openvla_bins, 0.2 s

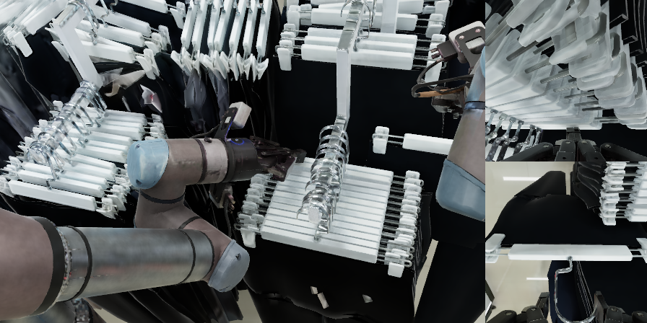R 362 -77 717, 32 5 95, -93 -17 33, 54. L 106 -11 885, 86 -5 51, -47 -51 72, 1. Camera 1860, -17 -60 -78

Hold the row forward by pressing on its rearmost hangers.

99 127 139 128 128 128 128 128 128 128 128 128 128 1
